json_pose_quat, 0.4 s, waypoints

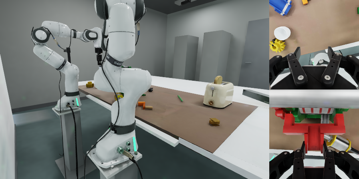R 271 58 166, -1 3 -100, 4 -100 -3, 39. L 280 410 272, -1 0 -100, -26 -97 0, 67. Camera -346 -914 327, 62 75 -22, 77 -64 0
{"right": {"position": [0.271, 0.058, 0.166], "rotation": [0.014, -1.000, -0.021, 0.003], "gripper": 0.039}, "left": {"position": [0.280, 0.410, 0.272], "rotation": [0.001, -0.991, 0.131, 0.003], "gripper": 0.067}}

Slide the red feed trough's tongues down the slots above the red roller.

{"right": {"position": [0.283, 0.056, 0.162], "rotation": [0.005, -1.000, -0.021, 0.004], "gripper": 0.000}, "left": {"gripper": 0.068}}
